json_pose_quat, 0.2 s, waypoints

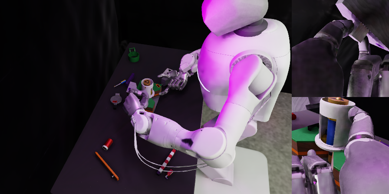R 351 -22 128, 65 70 29, 23 -54 81, 81, tips -61 -47 202, -59 -144 201, -28 -77 98, -6 -78 91, 12 -85 82. L 436 119 182, -7 -92 -40, 99 -10 6, 17, tips -45 84 194, -44 109 194, -26 79 99, -6 81 93, 13 87 83. Camera 227 890 994, 16 -67 -72, -97 -22 0
{"right": {"position": [0.351, -0.022, 0.128], "rotation": [0.071, 0.365, 0.473, 0.799], "gripper": 0.081, "thumb": [-0.061, -0.047, 0.202], "index": [-0.059, -0.144, 0.201], "middle": [-0.028, -0.077, 0.098], "ring": [-0.006, -0.078, 0.091], "little": [0.012, -0.085, 0.082]}, "left": {"position": [0.436, 0.119, 0.182], "rotation": [0.388, 0.631, 0.547, -0.390], "gripper": 0.017, "thumb": [-0.045, 0.084, 0.194], "index": [-0.044, 0.109, 0.194], "middle": [-0.026, 0.079, 0.099], "ring": [-0.006, 0.081, 0.093], "little": [0.013, 0.087, 0.083]}}

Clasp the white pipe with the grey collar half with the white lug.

{"right": {"position": [0.351, -0.021, 0.128], "gripper": 0.083, "index": [-0.059, -0.143, 0.201]}, "left": {"position": [0.429, 0.107, 0.172], "rotation": [0.409, 0.599, 0.537, -0.430], "gripper": 0.000}}
